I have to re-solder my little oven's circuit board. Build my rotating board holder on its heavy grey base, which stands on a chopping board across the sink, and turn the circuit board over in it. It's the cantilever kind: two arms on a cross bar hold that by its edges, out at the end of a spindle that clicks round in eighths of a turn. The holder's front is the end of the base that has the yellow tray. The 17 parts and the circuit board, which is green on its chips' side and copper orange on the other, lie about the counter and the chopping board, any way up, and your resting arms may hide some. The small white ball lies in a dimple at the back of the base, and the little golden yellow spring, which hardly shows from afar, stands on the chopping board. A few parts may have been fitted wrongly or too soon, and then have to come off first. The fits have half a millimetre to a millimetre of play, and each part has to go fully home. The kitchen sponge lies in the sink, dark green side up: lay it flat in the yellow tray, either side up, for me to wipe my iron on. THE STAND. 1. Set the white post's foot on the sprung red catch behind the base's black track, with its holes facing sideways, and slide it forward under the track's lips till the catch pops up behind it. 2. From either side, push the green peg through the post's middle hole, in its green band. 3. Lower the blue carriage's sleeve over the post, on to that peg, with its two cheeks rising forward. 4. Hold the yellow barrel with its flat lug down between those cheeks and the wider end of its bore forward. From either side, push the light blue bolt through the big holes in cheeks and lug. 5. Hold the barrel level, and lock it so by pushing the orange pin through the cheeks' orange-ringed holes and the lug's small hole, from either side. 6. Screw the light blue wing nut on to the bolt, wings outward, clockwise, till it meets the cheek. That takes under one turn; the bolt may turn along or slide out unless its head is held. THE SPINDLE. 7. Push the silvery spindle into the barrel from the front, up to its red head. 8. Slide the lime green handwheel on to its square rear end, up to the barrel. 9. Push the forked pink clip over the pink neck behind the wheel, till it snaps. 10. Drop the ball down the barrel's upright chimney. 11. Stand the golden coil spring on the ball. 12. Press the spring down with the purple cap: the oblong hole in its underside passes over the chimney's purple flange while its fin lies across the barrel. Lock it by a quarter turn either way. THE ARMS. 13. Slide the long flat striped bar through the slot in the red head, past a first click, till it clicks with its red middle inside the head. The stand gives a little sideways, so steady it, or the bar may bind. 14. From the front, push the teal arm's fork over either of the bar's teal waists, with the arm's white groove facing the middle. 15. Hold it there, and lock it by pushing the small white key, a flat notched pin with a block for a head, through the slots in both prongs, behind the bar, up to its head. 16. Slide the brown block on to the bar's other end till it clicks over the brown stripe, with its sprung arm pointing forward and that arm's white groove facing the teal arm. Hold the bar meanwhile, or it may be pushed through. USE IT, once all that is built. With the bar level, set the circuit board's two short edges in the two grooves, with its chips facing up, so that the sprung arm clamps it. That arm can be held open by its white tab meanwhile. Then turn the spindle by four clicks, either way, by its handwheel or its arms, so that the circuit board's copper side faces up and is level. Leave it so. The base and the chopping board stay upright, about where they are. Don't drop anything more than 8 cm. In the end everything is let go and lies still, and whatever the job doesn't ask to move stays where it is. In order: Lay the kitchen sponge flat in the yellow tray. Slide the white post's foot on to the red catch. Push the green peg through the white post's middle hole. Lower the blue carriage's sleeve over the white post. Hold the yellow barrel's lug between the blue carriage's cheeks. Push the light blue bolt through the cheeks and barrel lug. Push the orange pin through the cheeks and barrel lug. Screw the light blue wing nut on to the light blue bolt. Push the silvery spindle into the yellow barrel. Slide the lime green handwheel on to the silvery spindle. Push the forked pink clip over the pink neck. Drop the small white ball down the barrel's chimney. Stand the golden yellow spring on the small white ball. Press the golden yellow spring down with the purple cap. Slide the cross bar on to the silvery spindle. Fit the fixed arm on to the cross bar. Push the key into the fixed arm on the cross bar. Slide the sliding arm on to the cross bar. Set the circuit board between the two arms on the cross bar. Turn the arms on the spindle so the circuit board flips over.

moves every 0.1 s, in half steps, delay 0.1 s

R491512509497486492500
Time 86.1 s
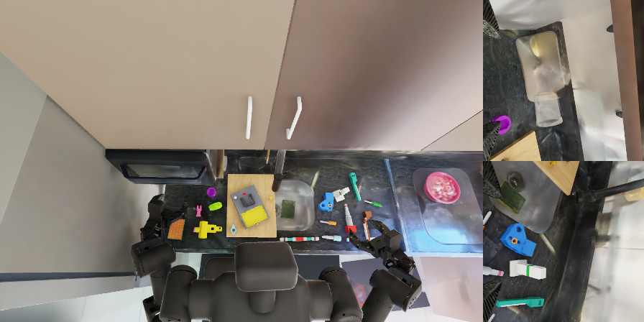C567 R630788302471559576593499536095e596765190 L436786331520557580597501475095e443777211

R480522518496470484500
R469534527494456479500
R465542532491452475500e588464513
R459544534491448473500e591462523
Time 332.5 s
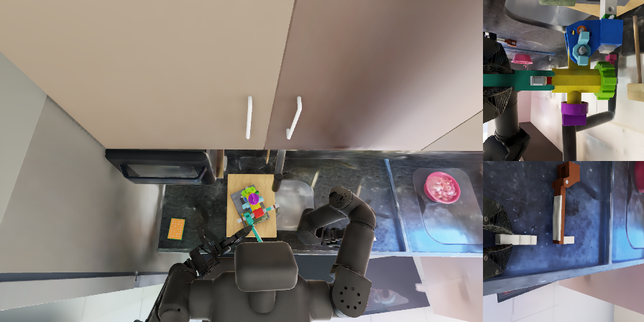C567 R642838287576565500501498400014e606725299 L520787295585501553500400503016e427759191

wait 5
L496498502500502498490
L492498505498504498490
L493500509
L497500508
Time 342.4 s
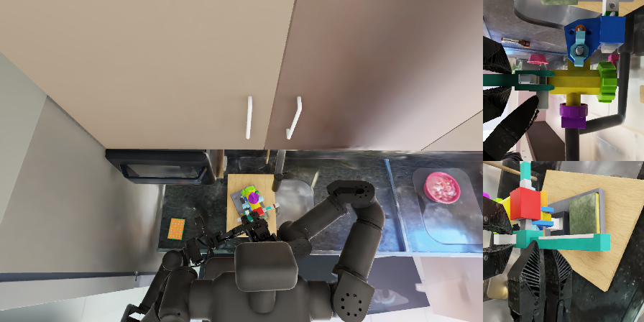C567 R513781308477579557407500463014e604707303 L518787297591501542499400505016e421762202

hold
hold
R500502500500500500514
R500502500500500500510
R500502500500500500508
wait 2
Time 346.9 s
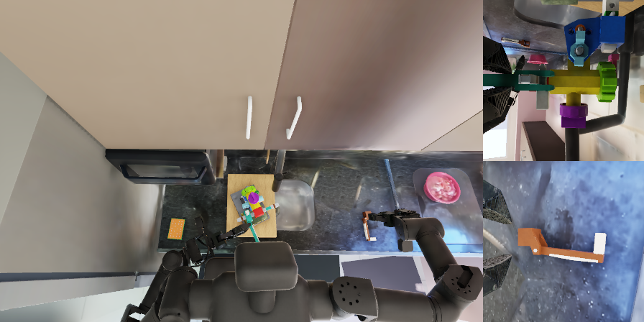C567 R671822314492595532401496488042e651708234 L518787297591501542499400505016e421762202

hold
hold
hold
R497522508
R496546517
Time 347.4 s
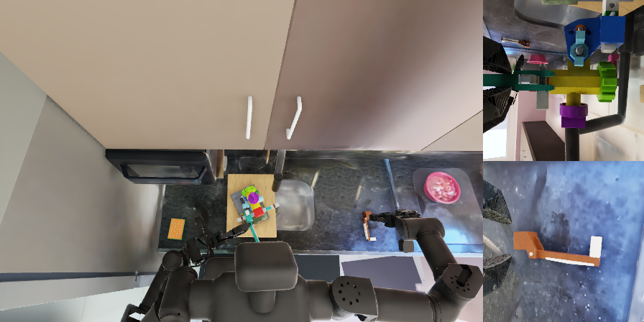C567 R671823315492595532401496488042e651708235 L518787297591501542499400505016e421762202

R491552513
R493544507
R497534506
R497530506
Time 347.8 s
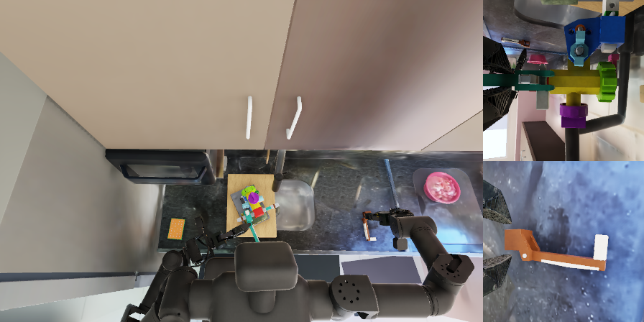C567 R669832318492595532401496487042e650711241 L518787297591501542499400505016e421762202

R498518504
R498506500
R500500500500500500460
R500500500500500500460
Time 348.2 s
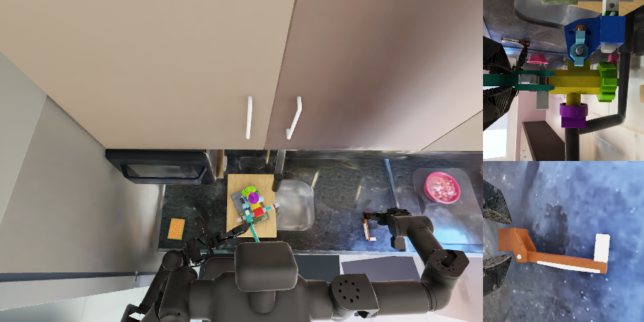C567 R669834318492595531401496487033e650712243 L518787297591501542499400505016e421762202

R500500500500500500468
R500500500500500500472
R500500500500500500472
R500500500500500500472
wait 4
R500478500
R500456500
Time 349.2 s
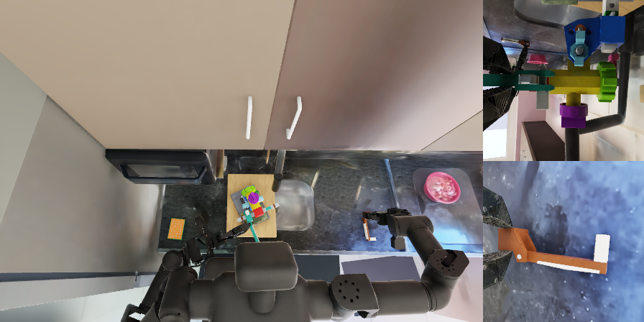C567 R669834317492595530401496487029e650712242 L518787297591501542499400505016e421762202

R497434506
R493424509
R445432514502496500490
R399442516502492498490
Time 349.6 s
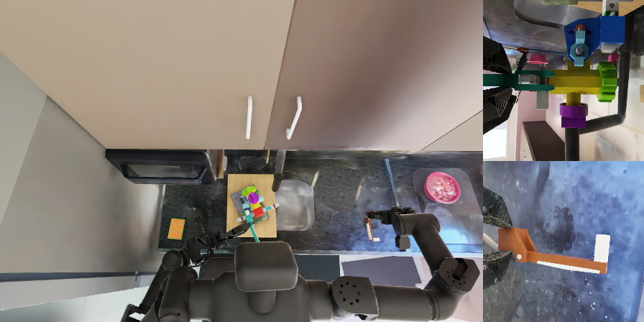C567 R666821317493595529401497487029e651708237 L518787297591501542499400505016e421762202

R367448517500490500490
R369450515500490498490
R369450515502490498490
R369450513500490498490
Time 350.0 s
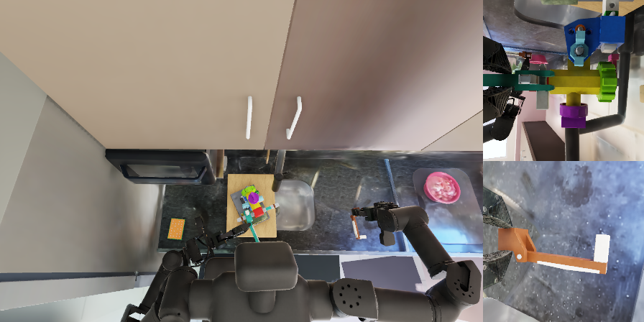C567 R640813319493596528402498482029e651707236 L518787297591501542499400505016e421762202

R371452513500488498490
R369452517500488498490
R369454513500488498490
R369452513500488498490
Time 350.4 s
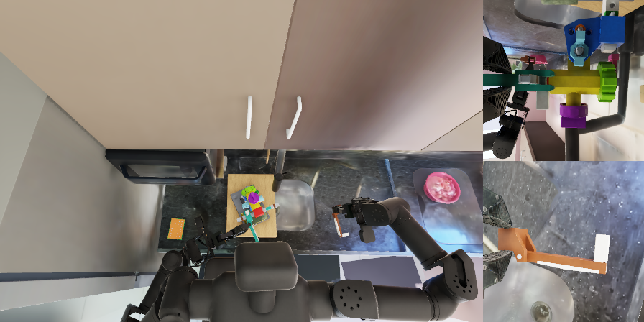C567 R615804321494596526403500476029e650707242 L518787297591501542499400505016e421762202

R368454511500488498490
R369454513500488498490
R367454513498488500490e476534583
R367454513498488500490e467544588
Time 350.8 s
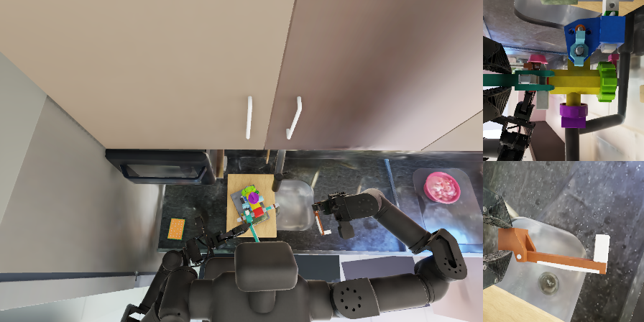C567 R593795322495597525404502471029e647709254 L518787297591501542499400505016e421762202

R360464502496490500490
R357466500496488500490
R376466502498488500490
R392468503500490500490
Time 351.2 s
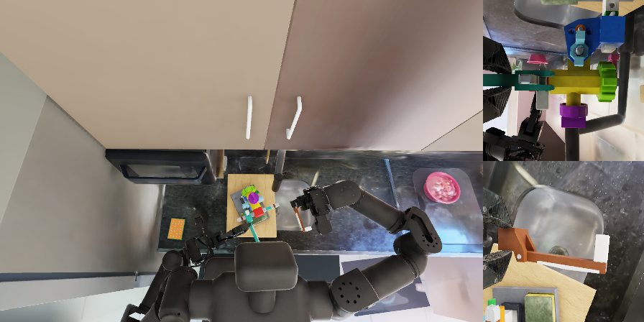C567 R565787323494597522407502464029e639715273 L518787297591501542499400505016e421762202

R427482497
R455492492e476518524
R481498492e491516509
R489502493
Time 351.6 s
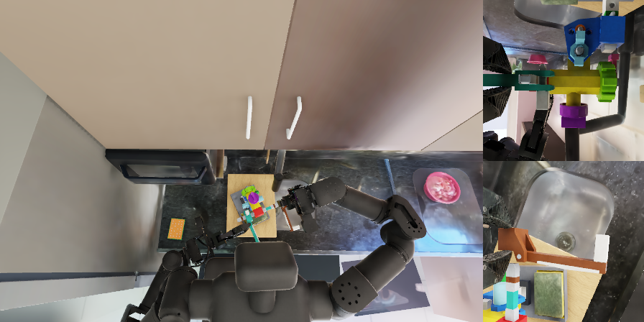C567 R555785323494597522407503462029e633717280 L518787297591501542499400505016e421762202

hold
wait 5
R496498500
R494498499498502500490
R492498497
